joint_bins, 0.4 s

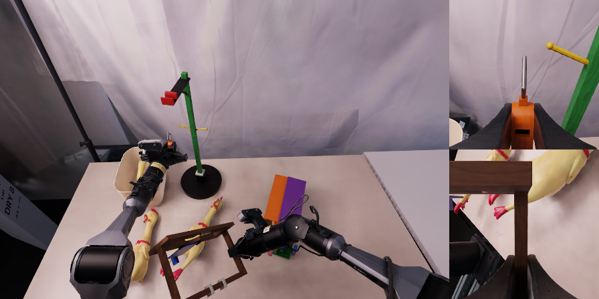R joints 39 86 -55 54 43 -20, 204 28 200, 4 71 -70, 44 -64 -63, 9. L joints -5 107 -73 28 -19 -34, 554 239 295, 97 -18 -15, -16 -98 13, 18. Camera -63 51 894, 70 -1 -71, -3 -100 -2

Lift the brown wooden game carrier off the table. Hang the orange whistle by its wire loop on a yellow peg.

128 113 130 138 131 186 0 134 136 130 135 94 140 0
